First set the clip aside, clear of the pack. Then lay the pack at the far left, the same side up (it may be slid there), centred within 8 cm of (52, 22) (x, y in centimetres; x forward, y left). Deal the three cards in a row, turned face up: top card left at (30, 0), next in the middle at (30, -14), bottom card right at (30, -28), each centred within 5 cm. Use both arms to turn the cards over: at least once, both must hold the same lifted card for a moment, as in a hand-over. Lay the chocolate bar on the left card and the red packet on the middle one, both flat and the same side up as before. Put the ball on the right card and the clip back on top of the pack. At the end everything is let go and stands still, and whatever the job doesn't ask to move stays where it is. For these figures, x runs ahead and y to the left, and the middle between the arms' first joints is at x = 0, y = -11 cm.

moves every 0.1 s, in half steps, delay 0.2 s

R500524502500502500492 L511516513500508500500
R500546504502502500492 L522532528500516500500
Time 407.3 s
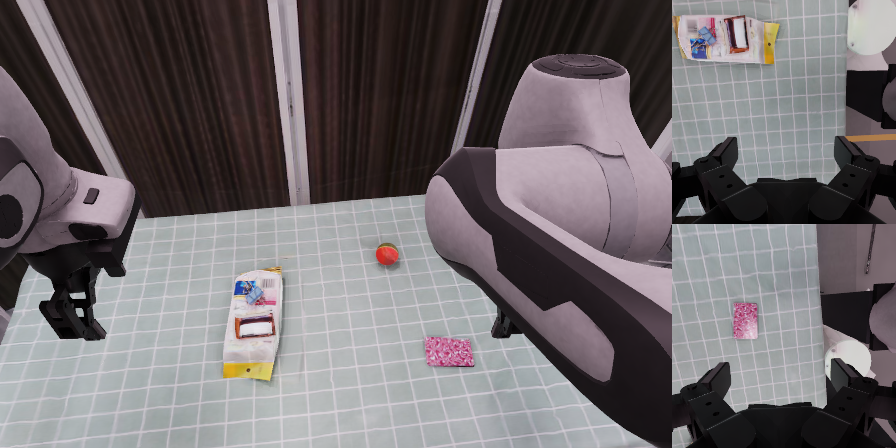C548 R549631329502600493502493400085e552542217 L425626329501600499503499400085e427543211

R500576506502504500477 L535554542500524500494
R500600506500504500484 L547574553498530500494
R502614504498506500485 L552588558496534500494
R502618506498508502484 L554594560494536500495
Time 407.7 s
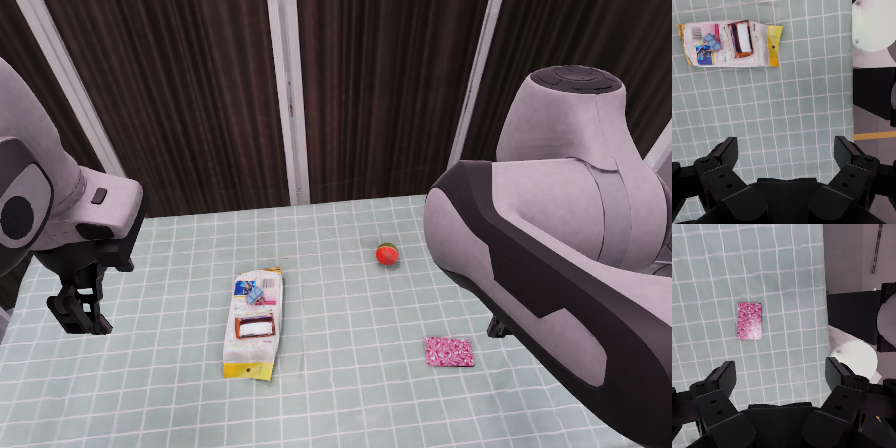C548 R549637331502600496502496400063e552541219 L428629333500600502495502400079e427541215

R502618506498508502485 L554594560494536500500
R502614506498508502485 L554590560494534500500
R502614506498508502484 L554584562496534500500
R502612506500508502485 L554580566496534500500
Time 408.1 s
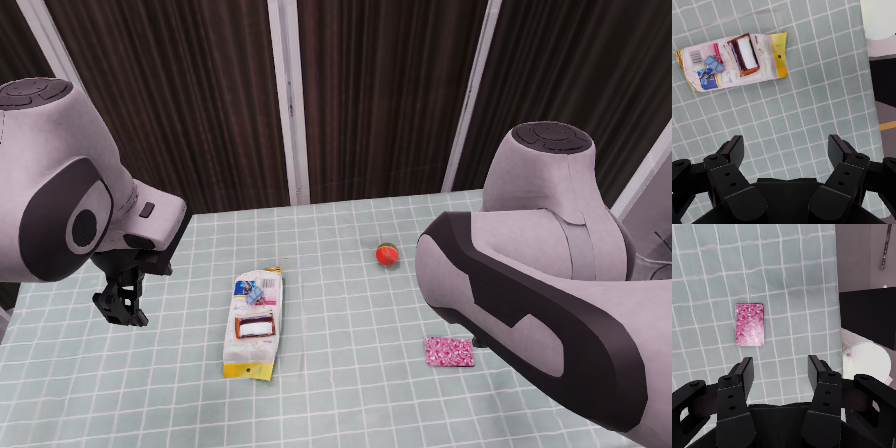C548 R549652332501600497500497400047e552538227 L434641340500600501478501402075e426537227

R502612506500508502485 L554578568496536500500
R504614504498508502484 L554580568496536500492
R504614504498510502485 L553582570496536500492
R504616504498510502485 L554582568496534500492
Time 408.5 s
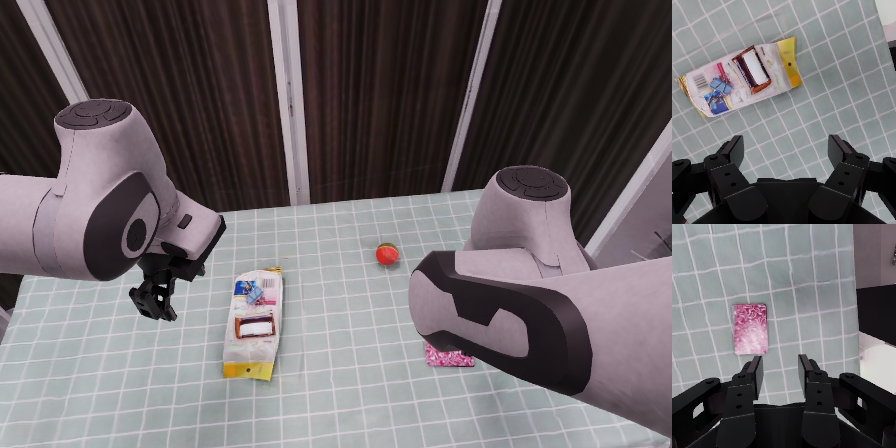C548 R549666334501600499498499400032e552535239 L441651348500600502462501408074e427535242

R506610504498510502486 L554584568496534500495
R506606502498508502488 L553584570496534500500
R506596500498508502488 L552582566496534500500
R506572498498508502500 L539564553496526500500
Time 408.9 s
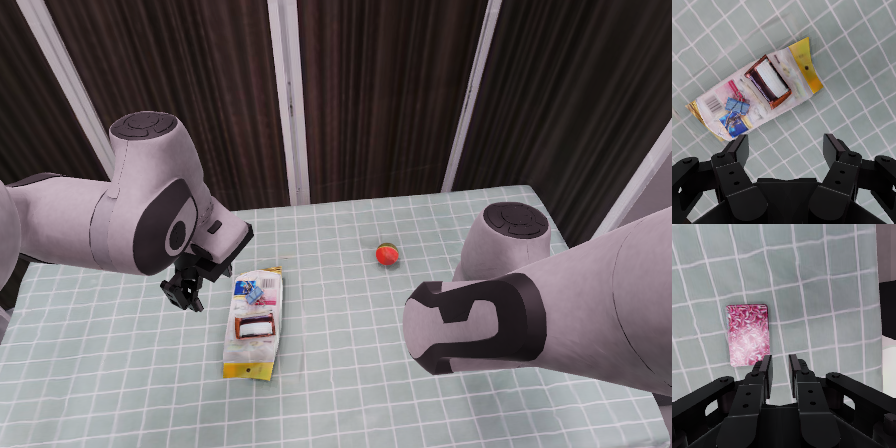C548 R548680335500600501496501400005e551535255 L448661357500600501447501415062e429535257

R506554498496506500500 L535558546496522500500
R506538500498506500500 L529550542498520500500
R506528504498506500490 L527544538500520500500
R506522506 L526542534500518502500
